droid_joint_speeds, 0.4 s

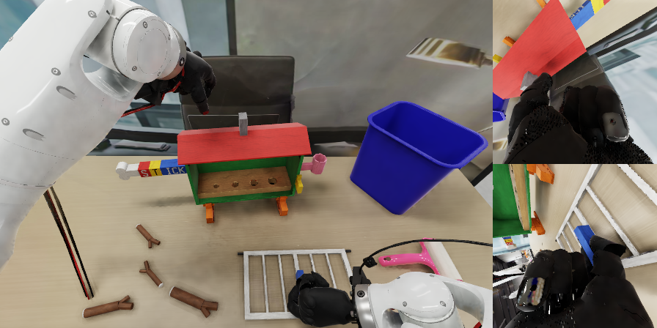R joints -61 -26 14 -104 -128 -7 -26, 322 -135 21, 50 0 -87, 0 -100 0, 11, tips -15 -142 199, -13 -155 193, -21 -125 110, -6 -125 109, 8 -117 98. L joints 29 -68 -48 -86 56 8 -66, 605 92 343, 2 -27 -96, 99 12 -1, 38, tips -21 119 207, -8 166 201, -19 123 108, -9 124 94, 8 116 92. Camera 166 -8 612, 69 1 -72, 1 -100 0

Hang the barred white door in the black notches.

[0.04, 0.11, 0.04, -0.19, 0.07, -0.10, 0.02, 1.00, 0.000, 0.000, 0.000, 0.000, 0.000, 0.000, 0.000, 0.000, 0.000, 0.000, 0.000, 0.000, 0.000, 0.000, 0.000, 0.00, 0.00, 0.00, 0.00, 0.00, 0.00, 0.00, 0.57, 0.000, 0.000, 0.000, 0.000, 0.000, 0.000, 0.000, 0.000, 0.000, 0.000, 0.000, 0.000, 0.000, 0.000, 0.000]
